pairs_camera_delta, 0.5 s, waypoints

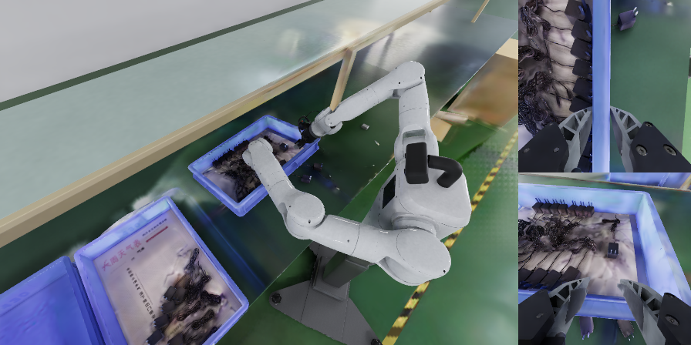R 211 -147 1158, -36 28 89, 66 -60 45, 50. L 34 59 1046, 17 53 83, 71 52 -47, 23. Camera 999, -1 -61 -79

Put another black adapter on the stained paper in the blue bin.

R: position x=+46 y=+73 z=-34 rotation rx=+0.0 ry=-6.1 rz=-8.0 grip=+15 | L: position x=+0 y=+0 z=+0 rotation rx=+0.0 ry=+0.1 rz=+0.0 grip=-23
